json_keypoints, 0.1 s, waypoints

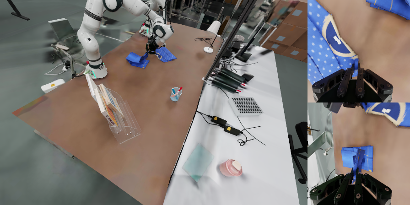R 318 -130 150, -58 -13 -80, 80 9 -60, 12. L 244 162 29, -2 0 -100, -89 -46 1, 12. Camera 857 -1154 869, -20 55 -81, 89 45 9
{"right": {"points": [388.2, -114.4, 246.4, 305.5, -131.6, 159.7, 331.0, -128.9, 140.7]}, "left": {"points": [245.9, 161.1, 148.5, 229.6, 154.3, 28.7, 257.7, 169.1, 28.3]}}

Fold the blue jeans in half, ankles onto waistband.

{"right": {"points": [412.9, -98.5, 179.4, 326.8, -113.3, 96.6, 341.6, -110.8, 83.1]}, "left": {"points": [205.0, 194.3, 152.3, 194.9, 190.5, 32.3, 213.6, 198.3, 32.2]}}
